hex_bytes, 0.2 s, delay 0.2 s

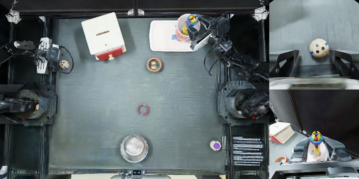R 216 686 328, -58 20 79, 81 1 59, 41. L -356 820 196, 41 91 -3, -9 1 -100, 61. Camera 849, -1 100 8, 100 1 0

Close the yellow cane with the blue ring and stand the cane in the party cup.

805801804800800800FFF7E97FF84C7F080F80801D
